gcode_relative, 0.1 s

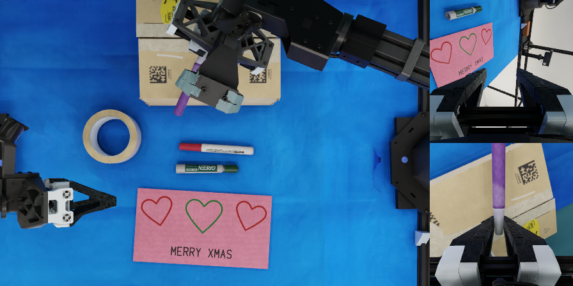R 179 2 171, -6 33 -94, 35 89 29, 10. L -54 154 205, 2 -87 -49, -1 -49 87, 39. Camera 10 -4 851, 3 -2 -100, 0 -100 2

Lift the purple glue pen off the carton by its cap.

T1 G91 G1 X-7.1 Y4.4 Z-1.3 A2.4 B0.4 C-3.2 S0.0
T2 G91 G1 X0.0 Y0.0 Z0.0 A0.0 B0.0 C0.0 S40.1
